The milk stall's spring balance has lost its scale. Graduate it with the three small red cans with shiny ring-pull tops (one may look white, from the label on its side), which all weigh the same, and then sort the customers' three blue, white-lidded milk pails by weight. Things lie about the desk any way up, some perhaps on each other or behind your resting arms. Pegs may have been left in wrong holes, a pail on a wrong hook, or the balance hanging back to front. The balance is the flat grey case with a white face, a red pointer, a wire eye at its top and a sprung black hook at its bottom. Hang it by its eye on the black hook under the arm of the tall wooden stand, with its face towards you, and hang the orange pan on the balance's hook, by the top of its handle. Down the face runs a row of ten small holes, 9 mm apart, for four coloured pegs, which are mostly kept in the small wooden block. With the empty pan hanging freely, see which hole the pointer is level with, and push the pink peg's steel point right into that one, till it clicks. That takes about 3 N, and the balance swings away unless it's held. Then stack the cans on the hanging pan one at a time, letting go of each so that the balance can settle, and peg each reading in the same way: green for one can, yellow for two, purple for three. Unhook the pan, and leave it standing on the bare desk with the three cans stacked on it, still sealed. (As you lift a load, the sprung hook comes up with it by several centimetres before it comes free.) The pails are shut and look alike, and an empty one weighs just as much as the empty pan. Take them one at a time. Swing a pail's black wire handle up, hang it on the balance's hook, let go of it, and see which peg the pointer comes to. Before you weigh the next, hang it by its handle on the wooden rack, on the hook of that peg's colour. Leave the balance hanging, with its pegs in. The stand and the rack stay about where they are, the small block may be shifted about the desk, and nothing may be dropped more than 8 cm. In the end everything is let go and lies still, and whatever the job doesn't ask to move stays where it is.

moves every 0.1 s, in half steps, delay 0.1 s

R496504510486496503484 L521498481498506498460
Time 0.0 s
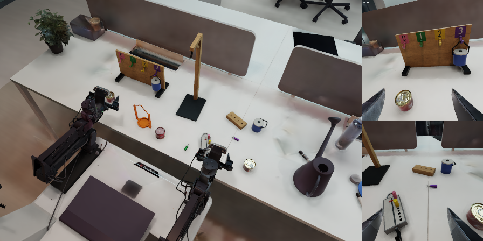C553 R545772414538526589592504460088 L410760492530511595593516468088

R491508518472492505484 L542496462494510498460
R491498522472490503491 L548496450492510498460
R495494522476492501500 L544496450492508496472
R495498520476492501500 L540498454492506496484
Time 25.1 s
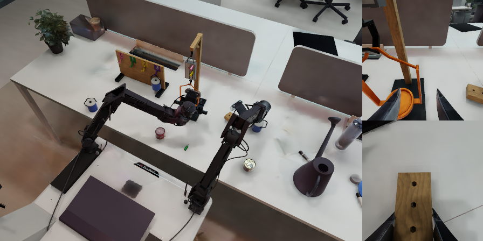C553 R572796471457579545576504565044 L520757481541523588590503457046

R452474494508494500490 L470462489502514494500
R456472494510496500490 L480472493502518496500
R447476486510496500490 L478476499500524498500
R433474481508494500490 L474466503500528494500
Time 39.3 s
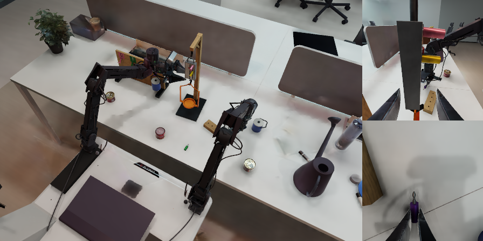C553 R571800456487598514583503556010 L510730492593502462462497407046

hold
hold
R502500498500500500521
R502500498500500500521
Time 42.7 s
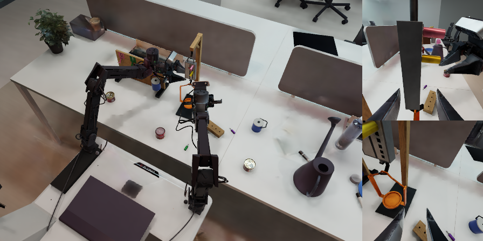C553 R525735468519538590598484486029 L510730492593502462462497407046

R443414512542522508500
R441414511542522506500
R441414511542520506500
R448416510540518506500
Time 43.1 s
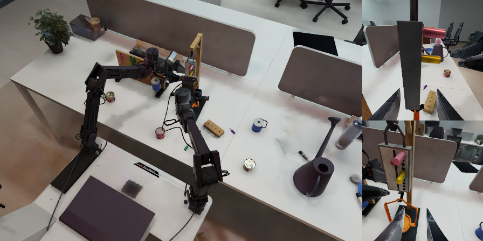C553 R514722471532517593595490470029 L510730492593502462462497407046

R452420508538518508500
R470446503524510505500
R488470497512502503500
R498482498
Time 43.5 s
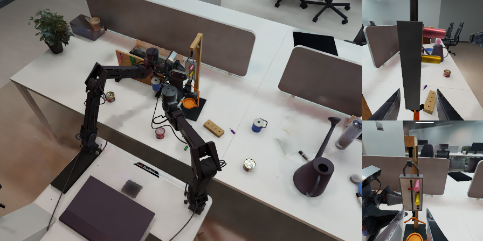C553 R508714472539504592592497461029 L510730492593502462462497407046

R494484498
R492486498
R494486498
R494486498
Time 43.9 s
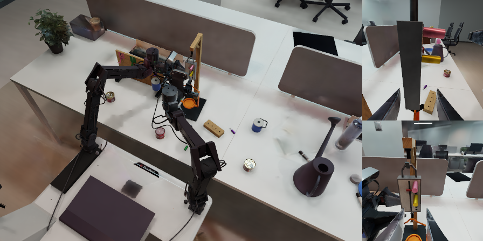C553 R509714472540503592592497460029 L510730492593502462462497407046

R496490498
R496494500
hold
hold
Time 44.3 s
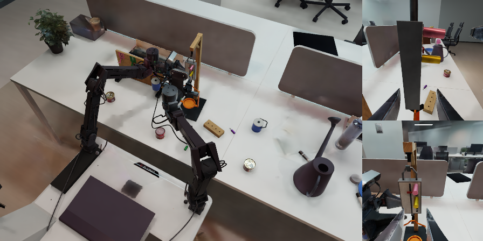C553 R508712472539502592592498461029 L510730492593502462462497407046

hold
hold
R502502508502500500492 L500500502500502500460
R503502514504500500492 L500500504500500500460
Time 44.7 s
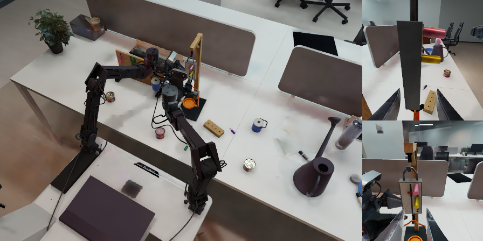C553 R508712472539502592592498461028 L510730492593502462462497407039

R505502518 L500498504500500500469
R507504518 L500498504500500498484
R505502516502500500500 L500498506500500498484
R503502516504500500500 L500496506500502498484
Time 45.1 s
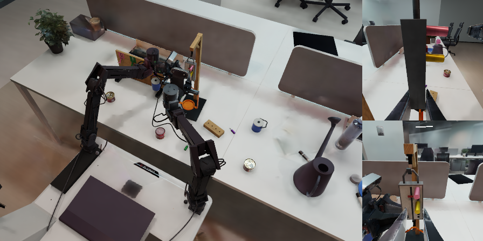C553 R509712475539500592592499461022 L510731492593502462462497407018

R503504514 L500498504
R502502508
R502502504
hold
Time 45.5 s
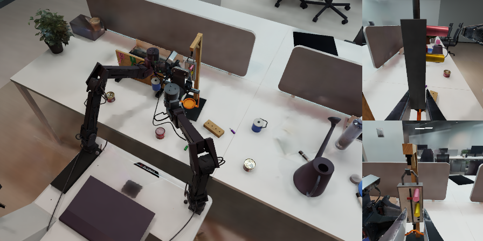C553 R510712476539499592592500461022 L510731493592501462462497408018

R502502502
R502504502
R500504502
hold
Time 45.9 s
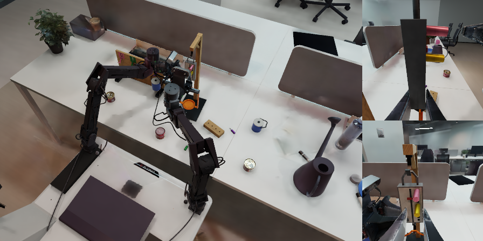C553 R509712476538499592592500462022 L510731493592501461461496408018

hold
hold
hold
hold
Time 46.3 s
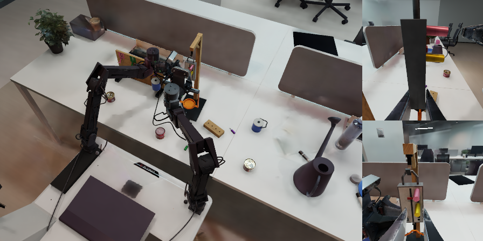C553 R509712477538499592592500462022 L510731493592501461461497408018

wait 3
R507498516496502500500
R513496529494502500500
R511500524492502500500
R507504520
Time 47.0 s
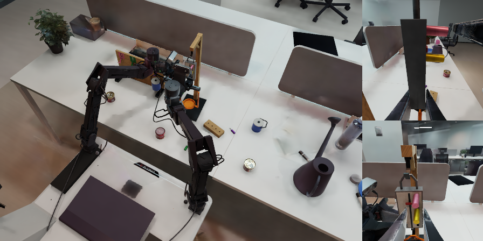C553 R511711480540500592592499460022 L510731493592501461461497408018

R505504520
R505504518
R503502512
R504502510
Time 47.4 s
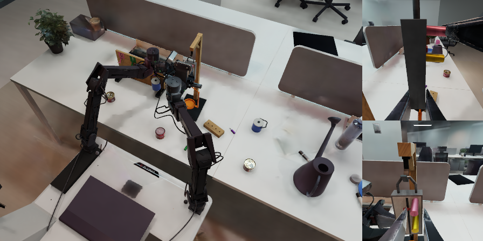C553 R513712483540502591591498460022 L510731493592501461461497408018

R501502512
R503502514
R503502514
R504502510
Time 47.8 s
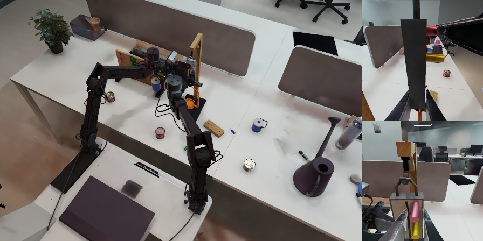C553 R514712486540502592592498460022 L510731493592501461461497408018

R500502504
hold
hold
hold
R498500502500498500478
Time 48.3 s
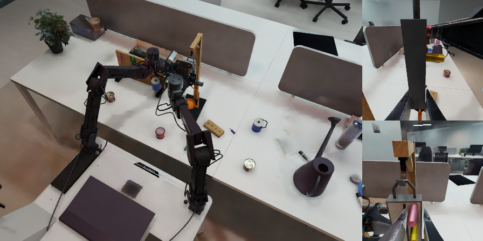C553 R514712487541502591591498460022 L510731493592501461461497408018

R498500500500498500478
R500500500500500500490
R500500500500500500490
R502500500500500500490
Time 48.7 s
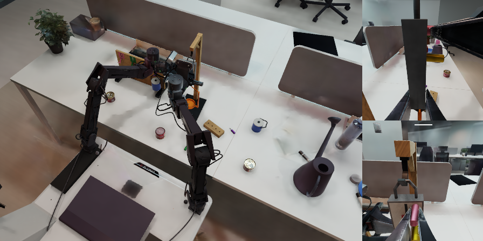C553 R514712487539502592592498461010 L510731493592501461461497408018

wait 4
R498498498 L500502506500496502490
R494498494 L501504512498494502490
R494498492 L501506516496492504490
R494496490 L501508520496490506490
R493496486 L503510524496488506490
R491496484 L503510528496486506490
R491496484 L505510528494484506490
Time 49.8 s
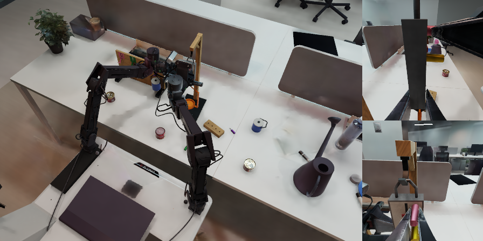C553 R513712486539502592592498461010 L510731492591502459460497409018

R491496486 L507510532494482506490
R492496490 L505508522496486504490
R498500494 L502506510498494502490
R500500496 L502504508498494502490
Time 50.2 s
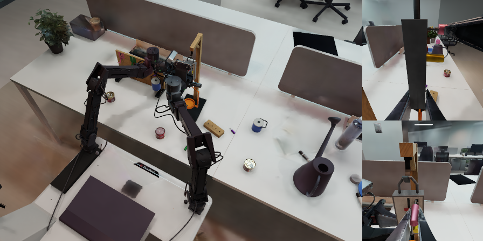C553 R512712484539502592592498461010 L510731493592502461462497408018

R502500498 L502502504498496502490
R504500498 L500500498500500500490
R504500498 L500500496
hold
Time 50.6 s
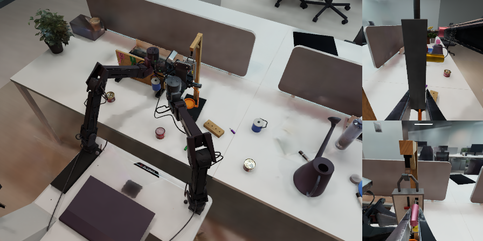C553 R512712484539502592592497461010 L510731493592502461462497408018

R500496498
hold
hold
hold
hold
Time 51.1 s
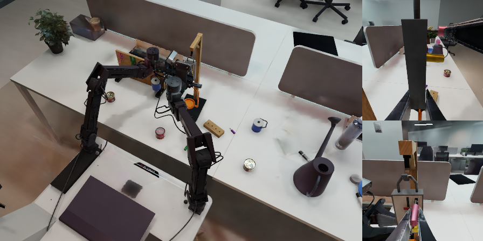C553 R512712484540502592592498461010 L510731493592502461462497408018

hold
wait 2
R496500490
R491500478
R485500467
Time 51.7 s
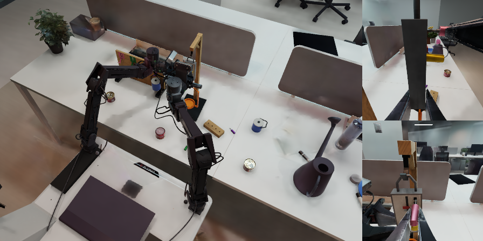C553 R512712482539502592592498461010 L510731493592502462462497408018

R486500463
R489502468
R493502474
R499510488
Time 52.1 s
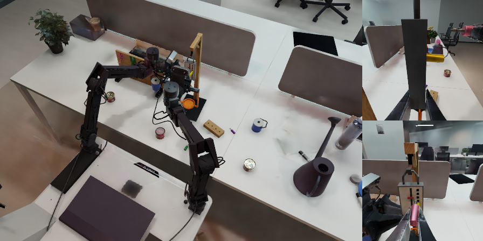C553 R509712476538502592592499462010 L510731493592502462462497408018

R502514500
R506518504
R506518506
R506520508
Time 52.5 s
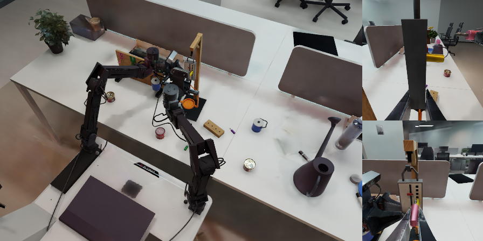C553 R509713475539501592592499461010 L510731493592502462462497408018

R504520508
R500514506
R500510504
R498506504
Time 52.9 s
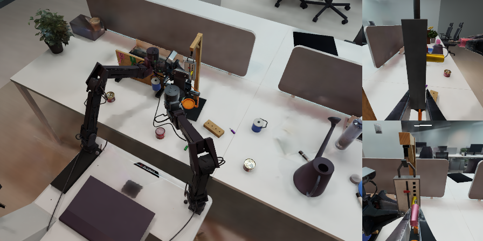C553 R510716476540501592592499460010 L510731493592502462462497408018

R498506504
R498506504
R498506504
R500504502
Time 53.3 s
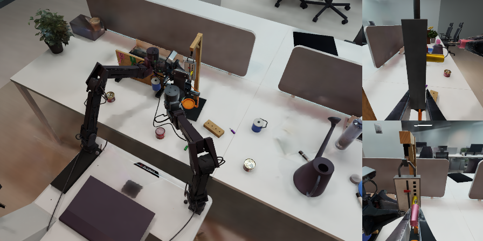C553 R510716476540501592592498460010 L510731493592502462462497408018

hold
hold
R500500506
R499500512
R501498514
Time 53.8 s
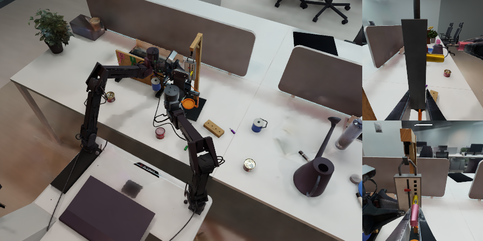C553 R510717477539502592592498461010 L510731493592502462462497408018

R503496512
R505496512
R503498512
R503498512
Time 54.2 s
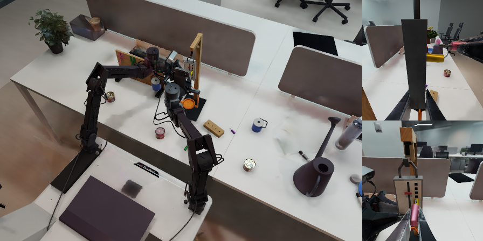C553 R511717479540502592592498460010 L510731493592502462462497408018

R503498512
R503498512
R505500512
R505500512
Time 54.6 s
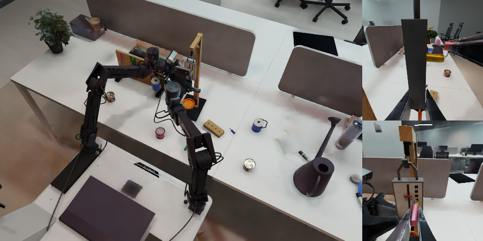C553 R511717482540502592592498461010 L510731493592502462462497408018

R505498512
R503498512
R503498512
R504500506
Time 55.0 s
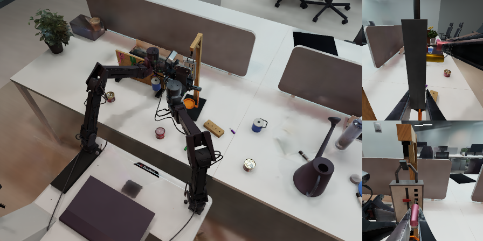C553 R513717484540501592592498460010 L510731493592502462462497408018

hold
hold
hold
R502500506
R503500512
